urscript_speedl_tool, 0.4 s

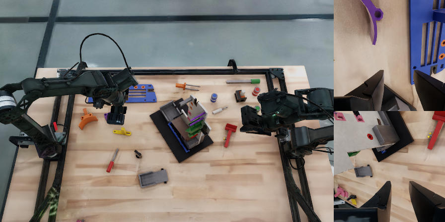R 246 822 321, -58 82 2, 82 58 -3, 19. L -171 945 480, 20 95 23, 10 -25 96, 31. Camera 1041, -1 90 43, 100 1 0

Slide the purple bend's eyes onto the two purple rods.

speedl(in_tool([0.000, 0.000, 0.000, 0.00, 0.00, 0.00]), a=5) # right
rq_move(193) # right
speedl(in_tool([0.051, -0.013, -0.014, 0.16, 0.15, -0.44]), a=5) # left
rq_move(155) # left
